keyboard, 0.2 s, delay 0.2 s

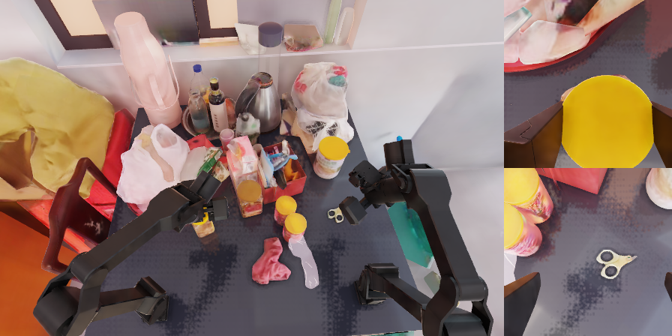R 271 672 357, -30 89 35, 77 1 64, 86. L -173 741 345, -7 91 41, 99 0 15, 48. Camera 877, -1 83 56, 100 2 0

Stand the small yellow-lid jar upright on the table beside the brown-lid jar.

R> x1 L> d52 r2 e5 x43
